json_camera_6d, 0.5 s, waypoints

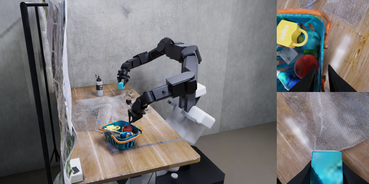R -148 -63 2141, -22 95 -21, -92 -14 36, 45. L -42 184 1535, -39 75 54, 71 -13 69, 23. Camera 824, 0 -94 -34
{"right": {"position": [-0.148, -0.063, 2.141], "rotation": [-0.310, -0.274, -0.910, -0.924, -0.139, 0.356], "gripper": 0.045}, "left": {"position": [-0.042, 0.184, 1.535], "rotation": [-0.590, -0.650, 0.478, 0.708, -0.134, 0.693], "gripper": 0.023}}

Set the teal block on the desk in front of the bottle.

{"right": {"position": [-0.178, -0.080, 2.192], "rotation": [-0.360, -0.290, -0.887, -0.898, -0.151, 0.414], "gripper": 0.000}, "left": {"position": [-0.051, 0.188, 1.546], "rotation": [-0.583, -0.655, 0.481, 0.717, -0.136, 0.683], "gripper": 0.023}}
